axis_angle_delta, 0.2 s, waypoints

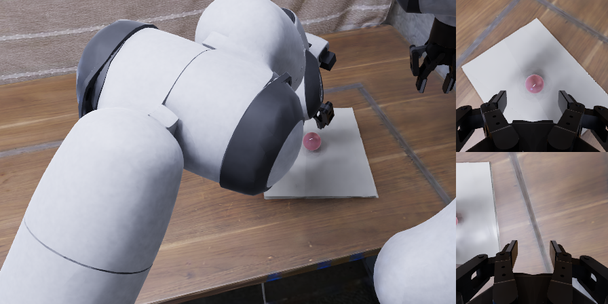R 511 -535 194, 0 0 -100, -29 -96 0, 43. L 564 -283 126, 27 -37 -89, -80 -60 0, 68. Camera -217 112 855, 69 -20 -70, -28 -96 0

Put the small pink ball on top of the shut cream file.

right position: 0.0 0.0 0.0; gripper: 4.3
left position: -1.0 0.7 0.4; rotation: 0.80 0.28 -0.53 0.6; gripper: 6.8
